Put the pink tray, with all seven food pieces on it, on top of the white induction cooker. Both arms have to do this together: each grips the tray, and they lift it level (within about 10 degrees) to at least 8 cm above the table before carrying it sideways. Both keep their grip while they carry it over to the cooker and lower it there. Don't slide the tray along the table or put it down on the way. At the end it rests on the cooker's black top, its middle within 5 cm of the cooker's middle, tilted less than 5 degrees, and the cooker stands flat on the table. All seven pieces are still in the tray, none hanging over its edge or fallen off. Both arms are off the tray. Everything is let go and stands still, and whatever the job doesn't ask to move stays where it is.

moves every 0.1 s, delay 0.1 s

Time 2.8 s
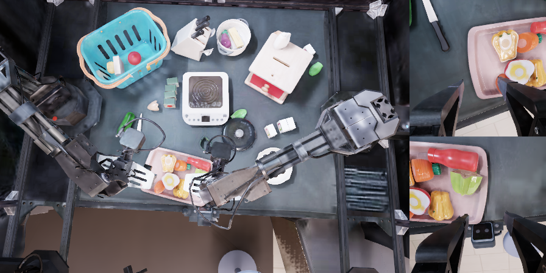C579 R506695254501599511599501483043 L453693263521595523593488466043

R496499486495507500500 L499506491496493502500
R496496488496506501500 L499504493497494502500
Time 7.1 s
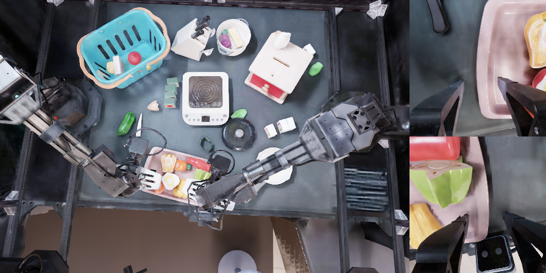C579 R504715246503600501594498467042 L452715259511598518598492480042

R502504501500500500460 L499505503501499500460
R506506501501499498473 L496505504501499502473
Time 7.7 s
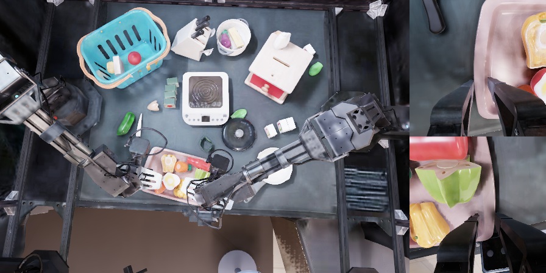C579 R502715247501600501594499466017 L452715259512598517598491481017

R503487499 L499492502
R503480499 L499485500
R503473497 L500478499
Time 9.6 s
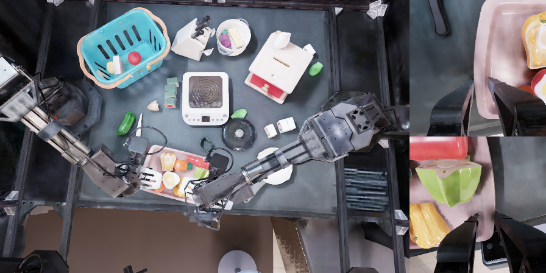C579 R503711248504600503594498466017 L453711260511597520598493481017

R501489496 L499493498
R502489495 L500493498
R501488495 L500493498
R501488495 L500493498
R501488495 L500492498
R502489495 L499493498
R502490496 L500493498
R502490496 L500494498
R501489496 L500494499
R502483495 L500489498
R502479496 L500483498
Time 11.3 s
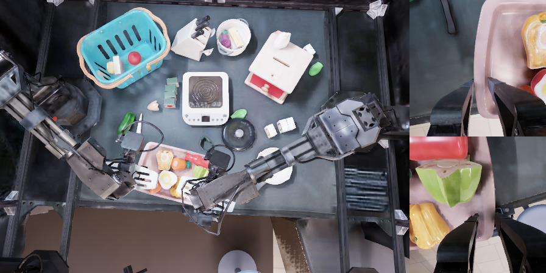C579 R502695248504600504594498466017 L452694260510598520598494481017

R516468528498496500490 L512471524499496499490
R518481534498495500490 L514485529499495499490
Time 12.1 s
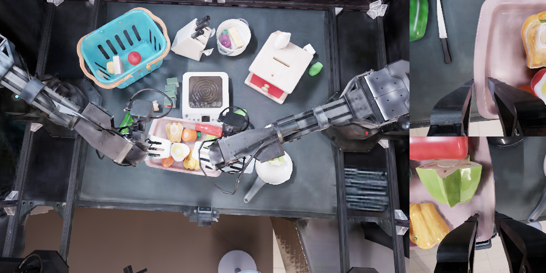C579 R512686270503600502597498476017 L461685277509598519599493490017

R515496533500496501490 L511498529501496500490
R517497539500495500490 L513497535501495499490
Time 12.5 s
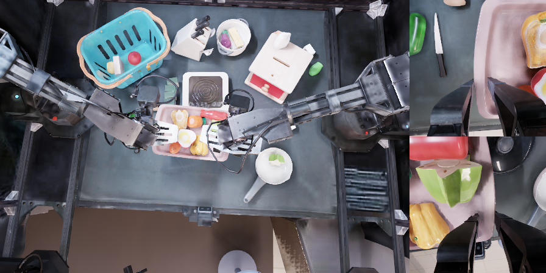C579 R517686281503600502598498480017 L466685286508598519600493495017

R515498532500496501490 L512498528500496499490
R518498537500495500490 L513498535501495500490
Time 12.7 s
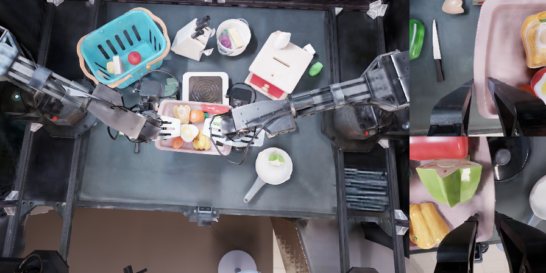C579 R519686286503600502598498482017 L468685290508598519600493497017

R514498528500497500490 L511497526501496500490
R515498528500497500490 L511499526501496500490
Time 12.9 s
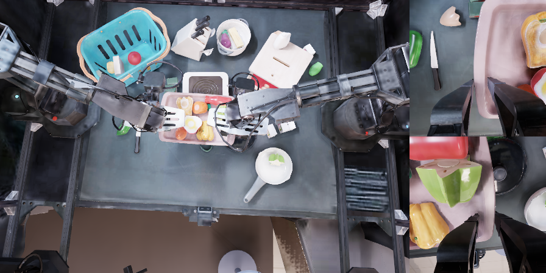C579 R521686293502600502599498484017 L470685295507598519600493499016

R516499532500496500490 L512499528501495500490
R518499537500495499490 L513499534501494500490
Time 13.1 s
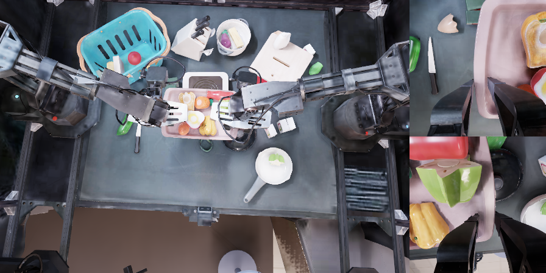C579 R523686297502600502599499486017 L472685298507598519600493501016

R517507536500496499490 L514507532501495500490
R517517534500496499490 L513516531501495500490
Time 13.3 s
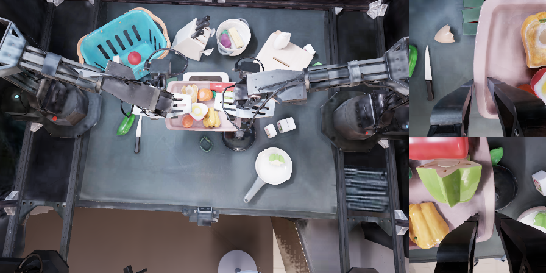C579 R525686304502600502599498489017 L474685304507598520600492504016

R513518527 L510516524501496500490
R510524515 L506523517501497500490
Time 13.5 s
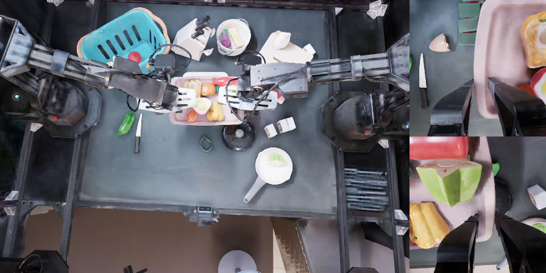C579 R528689309502600502600498492017 L477688308506598520600493506016

R506530508 L503528510
R503530505 L500529507
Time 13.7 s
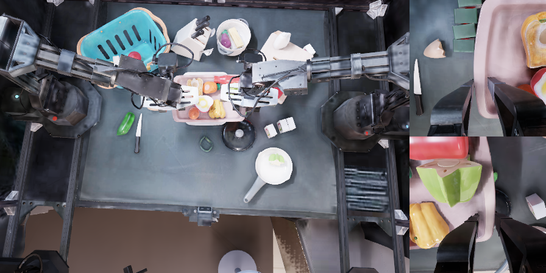C579 R529693311502600502600498492017 L478692310506598519599492506016

R502522504 L499520507
R502519503 L499517507
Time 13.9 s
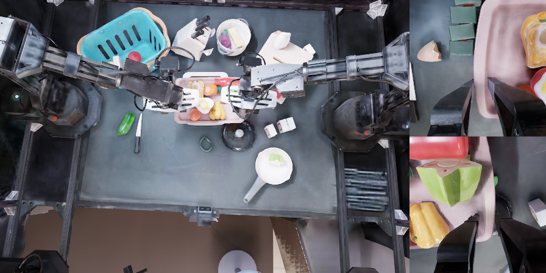C579 R529698311502600502600498492017 L478697310507598519599492506016

R502517503 L499516506
R502517504 L498516506
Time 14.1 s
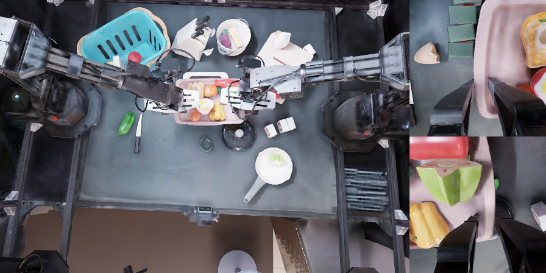C579 R529700312502600502600498492017 L478699310507598519599492506016

R502514503 L499513506
R501512503 L498511506
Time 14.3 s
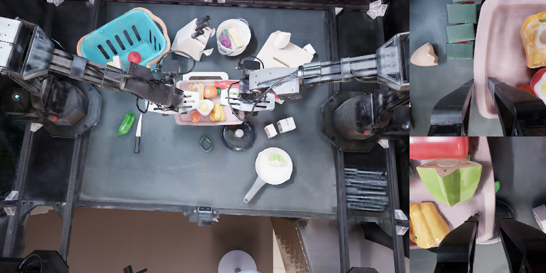C579 R529703312502600502600498492017 L478702310507598519599492506016

R501512503 L498510506
R502511503 L498509506
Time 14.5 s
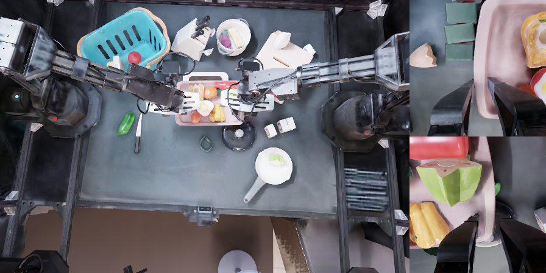C579 R529704312502600502600498492017 L478703310507598519599492506016

R502511503 L498508506
R502511503 L498509506
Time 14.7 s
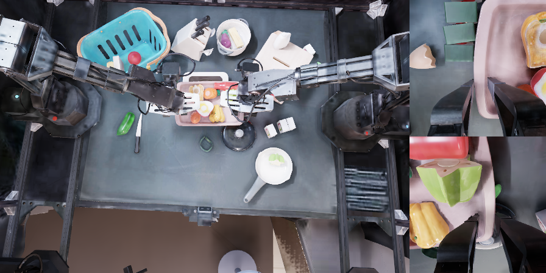C579 R529706312502600502600498492017 L478705310507598519599492506016

R503509503 L498507506
R502506504 L499504505
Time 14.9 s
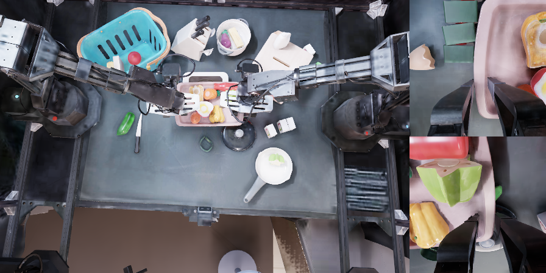C579 R529707312502600502600498492017 L478706310507598519599492506016

R502505503 L499503506
R502505503 L499503506
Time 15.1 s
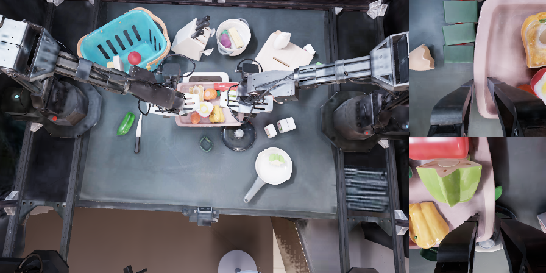C579 R529707312502600502600499492017 L478706310507598519599492506016

R502505502 L499502506
R502504503 L498503506
R502505503 L498503506
R503505504 L498503505
R502504503 L498503505
R503505504 L498503506
R502504503 L498502506
R503505503 L498503506
R503505503 L498503506
R502504503 L499502506
R503505503 L499502506
R501504503 L499502506
R502504503 L498502506
R503505503 L499502505
R502504503 L498503506
R502504502 L498503505
R503504503 L498503505
R503504503 L499502507
R503504503 L499502506
R502503504 L498503506
R502504504 L498502505
R502504503 L499502506
R502504503500499499524 L498502505501499501524
R502503503500500499524 L498503506501498501524
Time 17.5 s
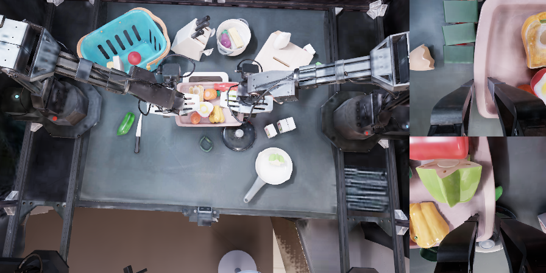C579 R529707312502600502600499492019 L478706310506598519599492507018

R502503503500500499518 L499502505501499501518
R502503504 L499502505
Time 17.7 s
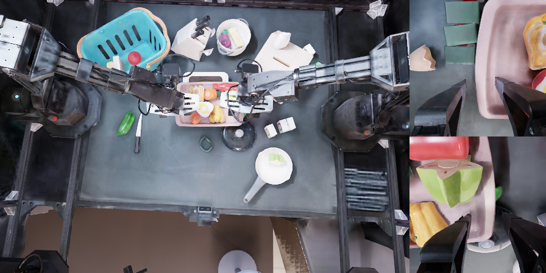C579 R529707312502600502600499493037 L478706310506598520600493507037

R502503504 L499501506
R503504504 L500501505
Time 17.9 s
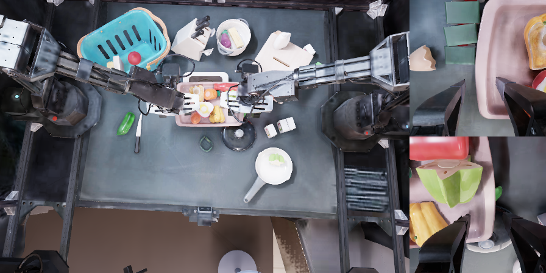C579 R529707312502600502600499493038 L478706310506598520600493507038

R502504503 L500502505
R502499503 L500497505
R502495503 L500493505
R501481503 L500481504
R501468502 L501468504
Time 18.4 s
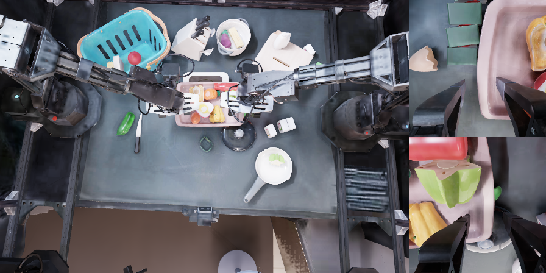C579 R530707312503600502600497493039 L477706311504598520600494507038

R497452502 L504454503
R495443503500500503500 L505448503501499497500
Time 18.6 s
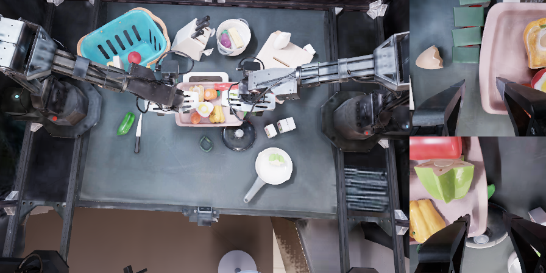C579 R531702312505600502600495493039 L477701311503598520600495507038

R494447502500500503500 L504451502501499497500
R495454501500500503500 L505458502500500497500
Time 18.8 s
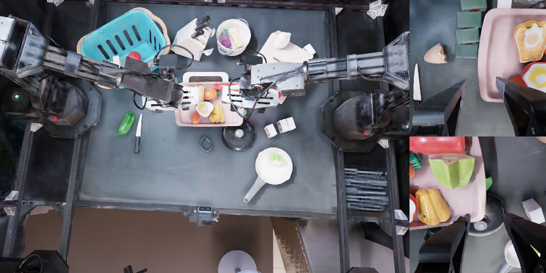C579 R531694312505600502600495493039 L477693311503598521600495508038

R496470502 L504473502
R496482501500500503500 L504484502
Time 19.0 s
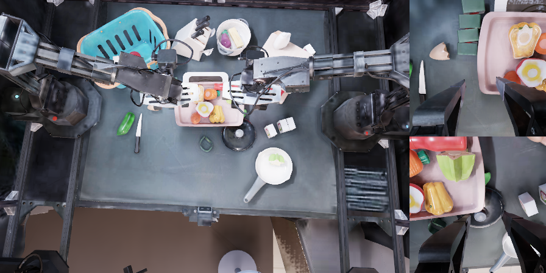C579 R531688312505600502600495493039 L477688311503598521600495508038

R496489502 L504491503
R495490502500500503500 L504492502
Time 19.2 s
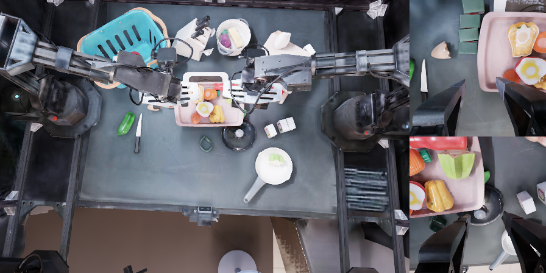C579 R531687312505600502600495493039 L477686311503598520600495507038

R495490502500500503500 L503493503
R496491501 L504493503
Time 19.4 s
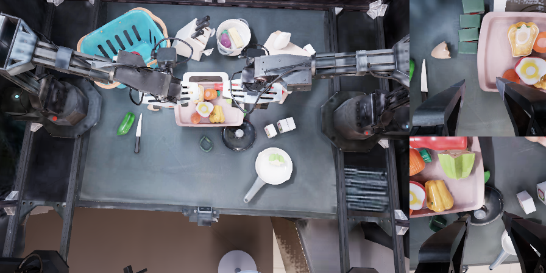C579 R531687312505600502600495493039 L477686311503598520600495507038

R497492501 L504492502
R496491502 L504493502
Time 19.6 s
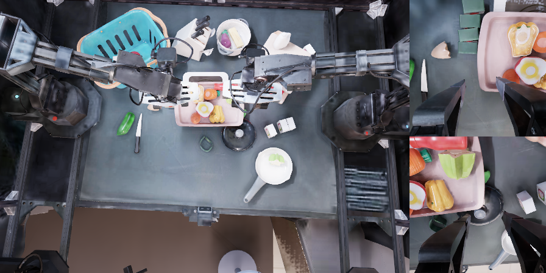C579 R531687312505600502600495493039 L477686311503598520600495507038

R496491502501501503500 L504493502
R496491501 L505493503501499497500
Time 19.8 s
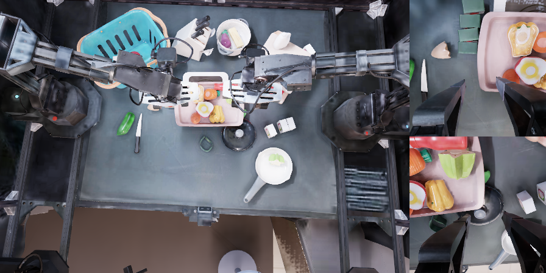C579 R531687312505600502600495493039 L477686311503598520600495507038

R496491502500500503500 L504493503
R496491501500500503500 L504493503
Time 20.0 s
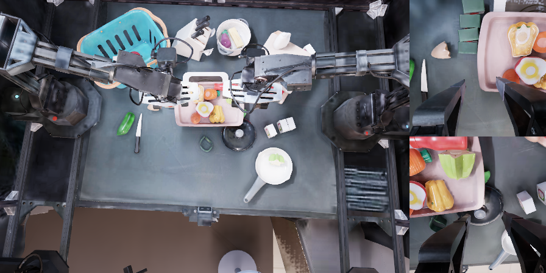C579 R531687312505600502600495493039 L477686311503598520600495507038

R496491501500501503500 L504493502
R496491502501500503500 L505492503500500497500
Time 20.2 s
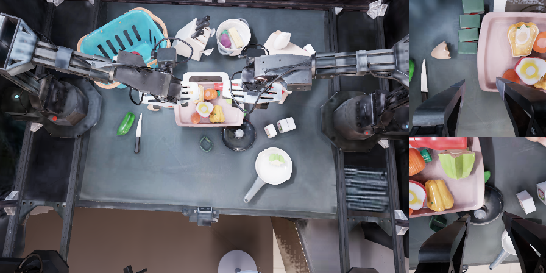C579 R531687312505600502600495493039 L477686311503598520600495507038

R496492502 L504493502500500497500
R497492502 L504493503
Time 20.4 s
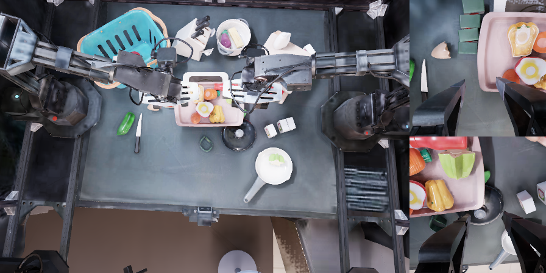C579 R531687312505600502600495493039 L477686311503598520600495507038

R496491502500500503500 L504493503
R496491501 L504493502
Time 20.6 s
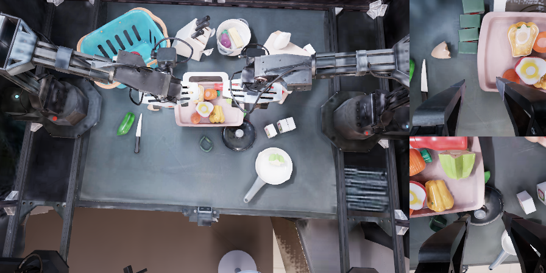C579 R531687312505600502600495493039 L477686311503598520600495507038

R496491501 L504493503
R497492502 L503493502
R496491502501501503500 L504493502
R496491502 L504493503
R496492501 L503494503
R496491502 L504493502
R496492502 L504493503
R497492501 L504493503
R496491502 L504493502
R496492502 L504493502
R496492502 L503493503
R496491502 L504493503
R496491501 L504493503
R496492501 L504493502501499497500
R497492502 L504493502501500497500
R497492501 L503493503
R496492500 L504493502
done
